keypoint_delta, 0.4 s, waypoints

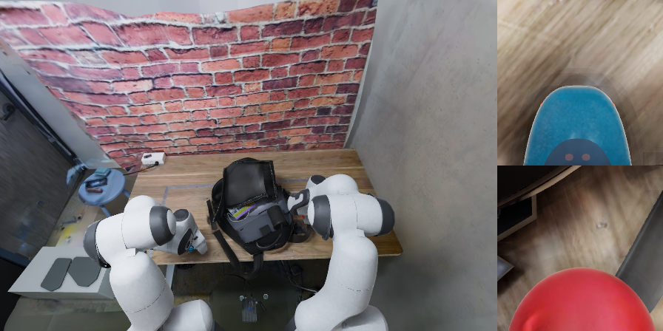R 286 1109 609, 0 100 0, 28 0 96, 77. L -311 1141 458, 0 100 -1, 71 -1 -70, 66. Camera 1165, -2 76 65, 100 3 0

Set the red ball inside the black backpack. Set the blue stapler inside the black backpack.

R500500501502499507497499494 L498499500493500510509499493
